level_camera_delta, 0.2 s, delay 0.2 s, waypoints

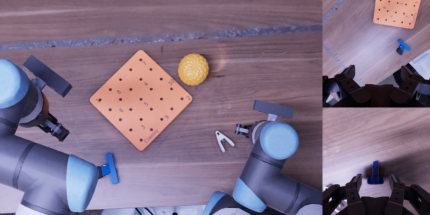R 255 1225 156, 4 98 18, 97 0 -23, 52. L -249 955 150, -3 100 -4, 80 0 -60, 85. Camera 1257, 0 98 18, 100 0 0

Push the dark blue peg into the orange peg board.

R499505498499500500500 L500500500
